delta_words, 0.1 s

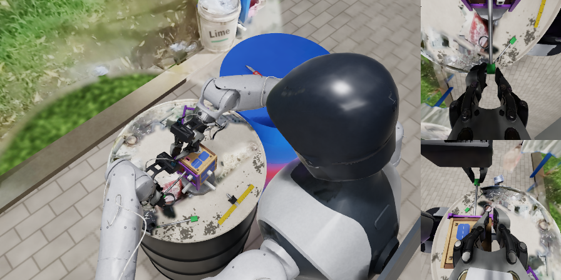R -107 1002 541, -57 50 -66, -76 -1 65, 8. L -154 1030 413, 17 96 21, 77 0 -64, 17. Camera 1192, 0 86 52, 100 0 0

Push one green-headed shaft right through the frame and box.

R right 0 close 8 L right 5 away 5 tipaway 0 close 17
